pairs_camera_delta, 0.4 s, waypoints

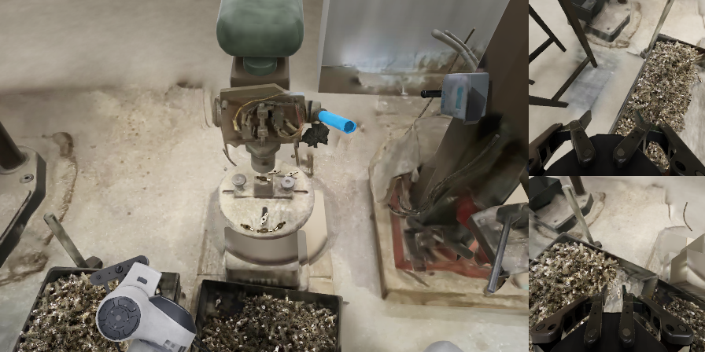R -324 305 982, -23 19 95, 91 -32 28, 32. L -628 511 729, -17 26 95, 91 -34 26, 88. Camera 1259, 0 -65 -76

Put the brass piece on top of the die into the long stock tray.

R: position x=+103 y=-118 z=-88 rotation rx=+12.0 ry=+4.3 rz=+10.0 grip=+28
